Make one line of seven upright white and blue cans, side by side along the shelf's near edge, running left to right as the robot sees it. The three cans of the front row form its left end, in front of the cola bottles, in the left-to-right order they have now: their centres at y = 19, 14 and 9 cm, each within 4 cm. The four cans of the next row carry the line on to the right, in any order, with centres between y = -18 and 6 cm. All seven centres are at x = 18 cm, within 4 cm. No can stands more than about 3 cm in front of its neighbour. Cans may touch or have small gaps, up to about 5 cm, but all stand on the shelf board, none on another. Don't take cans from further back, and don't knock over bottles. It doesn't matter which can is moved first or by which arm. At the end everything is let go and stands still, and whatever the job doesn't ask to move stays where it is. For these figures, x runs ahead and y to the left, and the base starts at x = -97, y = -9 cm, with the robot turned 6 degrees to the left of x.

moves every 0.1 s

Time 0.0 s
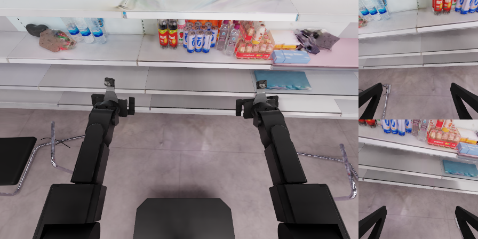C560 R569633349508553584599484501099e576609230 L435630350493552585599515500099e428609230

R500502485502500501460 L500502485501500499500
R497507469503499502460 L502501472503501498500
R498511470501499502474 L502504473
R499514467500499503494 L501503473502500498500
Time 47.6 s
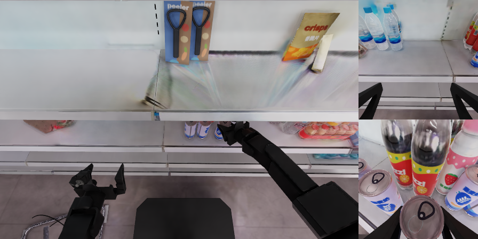C560 R543652335456547577586499550050e597599235 L437634284499535594600501501099e431588168

R484498501500496501490
R487498502
R489499502501498500490
R488499501
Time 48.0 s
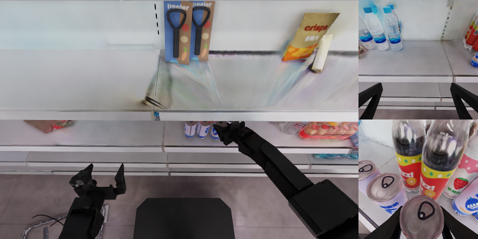C560 R539652335454547575585499553050e595599236 L437634284499535594600501501099e431588168

R490499501501498500490
R493500501
R496502501
R498503501
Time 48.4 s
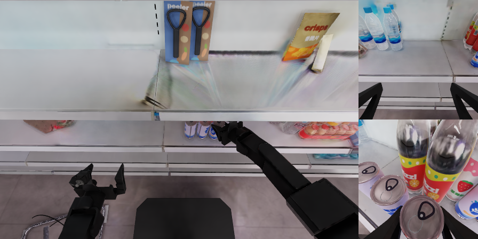C560 R537652335453546575584499554050e594600237 L437634284499535594600501501099e431588168

R498505500
R498505499
R499504499
R500504498
R499504498
R500504498
R500504498
R500504498
R500504498
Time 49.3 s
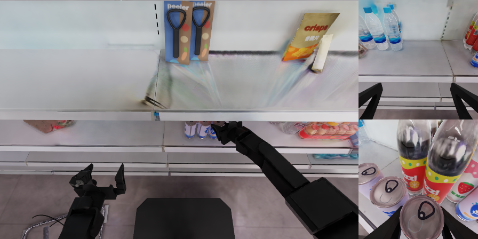C560 R536652336452545576584499554050e594600237 L437634284499535594600501501099e431588168

R500504498499500499514
R500504498499500499510
R499504498499500500508
R498497500
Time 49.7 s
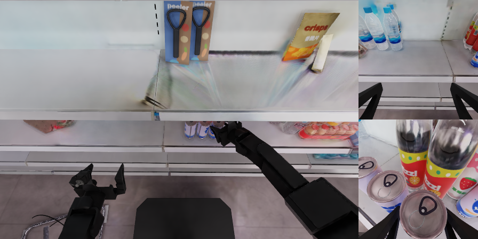C560 R537654335453547574584499554059e594600237 L437634284499535594600501501099e431588168

R499496501
R499496501
R506497495
R511499487
R519500479500501500500
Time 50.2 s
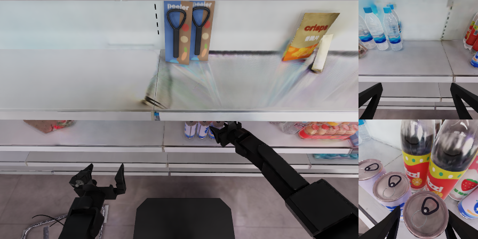C560 R536653334452546575584499554059e594600236 L437634284499535594600501501099e431588168

R526503472499503499500
R535503479499510499500
R535500487499515500500
R531497497500517500500
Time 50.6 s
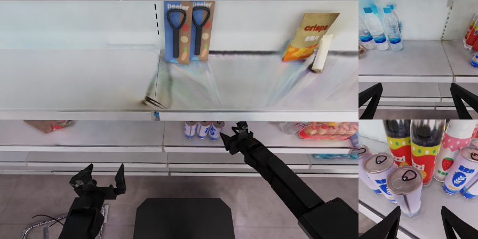C560 R549655327465548581591498541059e597599226 L437634284499535594600501501099e431588168

R527497501501518501500
R521498506501519502500
R516499507500519502500
R510499511500513501500
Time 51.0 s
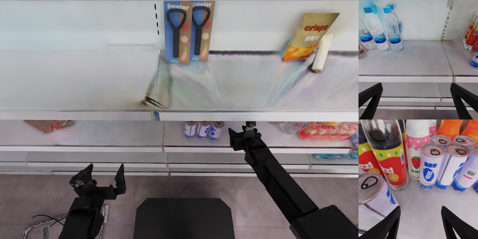C560 R558654330486547587599499516059e592602222 L437634284499535594600501501099e431588168

R506500513500508501500
R506500513500504500500
R504497516
R505496515
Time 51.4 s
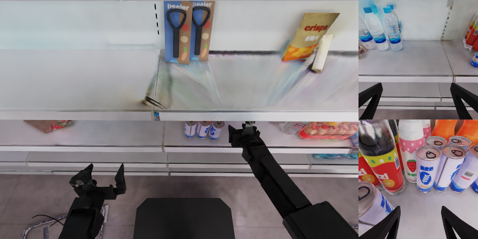C560 R558654333490547588599500512059e589603224 L437634284499535594600501501099e431588168

R504498513
R503499512
R502499512
R501498512
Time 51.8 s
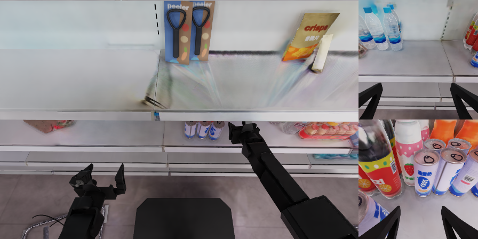C560 R559654337491547588599499511059e588604227 L437634284499535594600501501099e431588168

R501498511
R501499508
R501499505
R501499504
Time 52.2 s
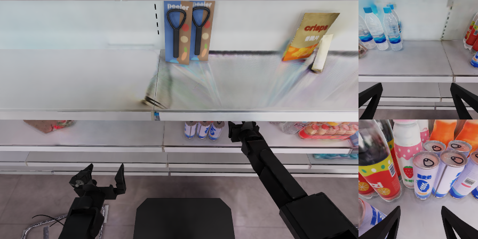C560 R559654338491547588599499511059e588604228 L437634284499535594600501501099e431588168

R501498504
R501498504
R501498504
R501499503
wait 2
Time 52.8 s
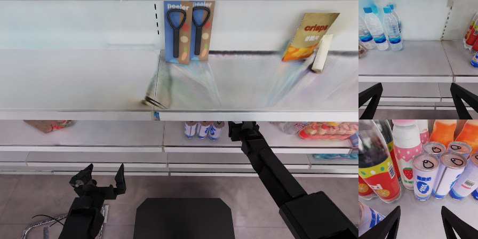C560 R559654339491546588599499511059e588604229 L437634284499535594600501501099e431588168

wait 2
R501500508500501500500
R502500516
R502499525500502500500
R502499527
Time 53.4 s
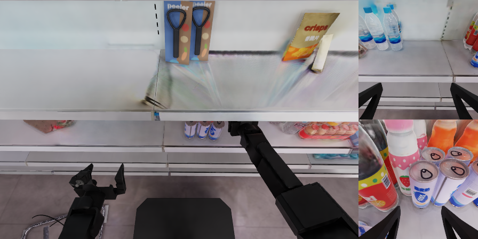C560 R559653346492546588600499509059e587604235 L437634284499535594600501501099e431588168

R499501524
R500503519
R500504515
R500504509
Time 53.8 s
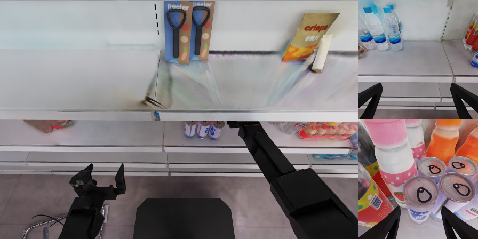C560 R560653354493546588600499508059e585603242 L437634284499535594600501501099e431588168

R500503507
R499502507
R500501508
R500500507
